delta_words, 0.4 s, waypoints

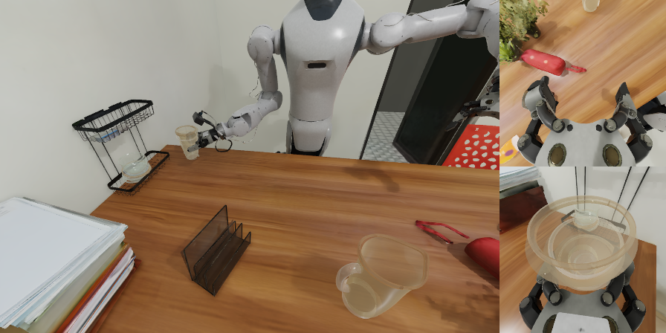R -295 429 777, -93 21 -31, -32 0 95, 97. L 578 263 458, -45 79 -42, -68 0 73, 113. Camera 565, -2 58 81, 100 4 0

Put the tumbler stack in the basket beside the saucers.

R left 155 down 2 away 51 tipnear 1 cw 18 tipleft 4 close 41 L right 0 open 1
